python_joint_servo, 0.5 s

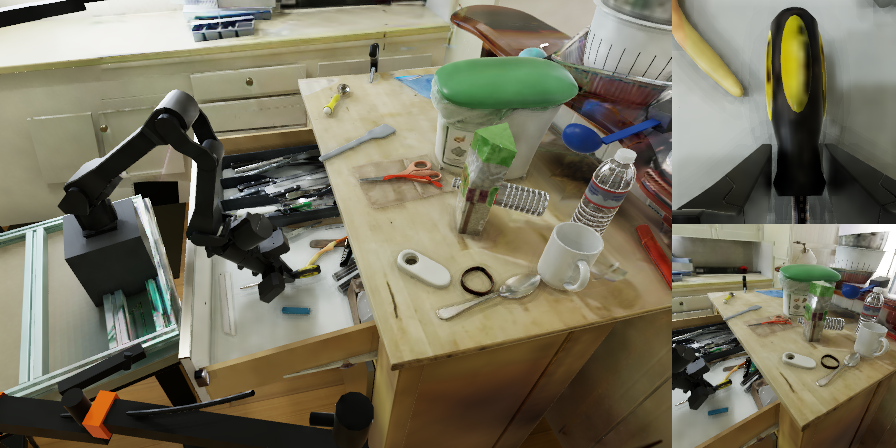R joints -32 144 39 56 -13 -15, 342 -169 -171, 66 -14 -74, -22 -98 0, 19. Camera 147 -796 587, 34 66 -68, 89 -46 -1
arm.servo_j([-0.562, 2.521, 0.677, 0.985, -0.234, -0.254])
arm.gripper.move(0.019)

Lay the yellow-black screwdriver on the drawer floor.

arm.servo_j([-0.563, 2.562, 0.694, 1.010, -0.234, -0.253])
arm.gripper.move(0.007)
